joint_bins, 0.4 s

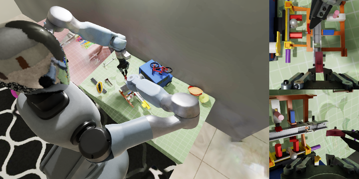R joints -149 -62 94 106 -22 -18 -32, 499 73 178, 46 44 -77, 12 83 54, 23. L joints -43 -54 99 -83 -39 20 54, 505 168 152, -4 -16 -99, -98 20 1, 16. Camera -15 -393 1122, 41 36 -84, 67 -75 0

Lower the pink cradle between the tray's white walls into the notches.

128 128 128 128 128 128 128 55 141 121 116 130 126 139 123 0
